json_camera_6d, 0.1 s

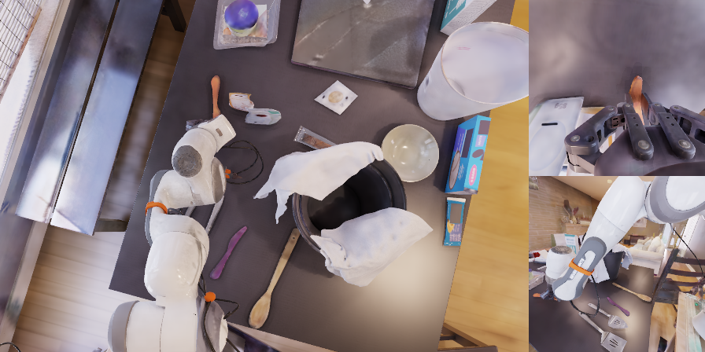R -144 -153 1416, 9 -35 93, -98 -21 2, 20. Camera 1431, 0 -11 -99
{"arm": {"position": [-0.144, -0.153, 1.416], "rotation": [-0.193, 0.911, 0.364, -0.977, -0.214, 0.017], "gripper": 0.020}}

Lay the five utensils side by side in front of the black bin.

{"arm": {"position": [-0.139, -0.145, 1.399], "rotation": [-0.212, 0.905, 0.369, -0.971, -0.237, 0.022], "gripper": 0.000}}
